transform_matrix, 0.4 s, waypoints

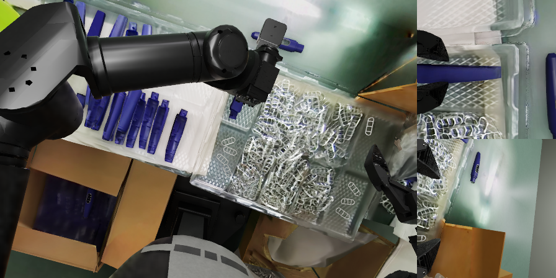R 380 -345 220, 79 20 -58, 26 -96 2, 92. L 415 -13 35, 1 -1 -100, -10 -99 1, 32. Camera 313 50 700, -7 -2 -100, 27 -96 0
right matrix: 0.558 0.265 0.786 0.380 0.169 -0.964 0.205 -0.345 0.812 0.019 -0.583 0.220; gripper: 0.092
left matrix: 0.995 -0.103 0.008 0.415 -0.103 -0.995 -0.006 -0.013 0.008 0.006 -1.000 0.035; gripper: 0.032

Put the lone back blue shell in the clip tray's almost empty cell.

left matrix: 0.994 -0.105 0.006 0.415 -0.105 -0.994 -0.004 -0.012 0.006 0.003 -1.000 0.027; gripper: 0.016
